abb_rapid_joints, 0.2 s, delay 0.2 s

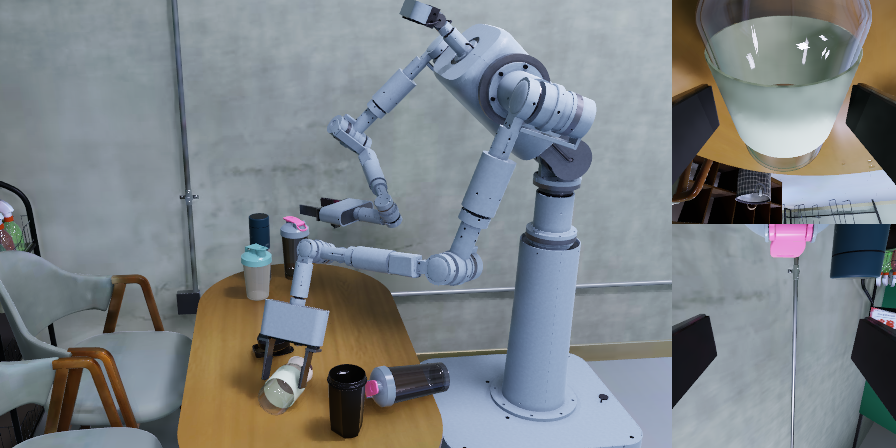R joints -1 82 -16 -87 -21 136 -56, 420 -360 265, 68 -73 -8, 73 68 2, 88. L joints -154 -90 139 -69 10 89 72, 547 302 65, 21 36 -91, -87 50 -1, 88. Camera 590 1770 985, -10 -93 -34, -99 11 0
T_ROB_R: MoveAbsJ [-1.5,82.2,-16.4,-87.4,-20.8,135.6,-55.8], vmax, fine, tool0;
T_ROB_R: g_MoveTo 88.0;
T_ROB_L: MoveAbsJ [-154.4,-90.2,139.2,-69.0,9.9,89.0,71.7], vmax, fine, tool0;
T_ROB_L: g_MoveTo 87.9;

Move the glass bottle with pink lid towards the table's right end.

T_ROB_R: MoveAbsJ [-1.8,82.4,-16.6,-86.9,-20.9,135.5,-55.8], vmax, fine, tool0;
T_ROB_L: MoveAbsJ [-153.7,-91.9,137.1,-64.9,12.0,85.7,72.2], vmax, fine, tool0;
T_ROB_L: g_MoveTo 81.0;
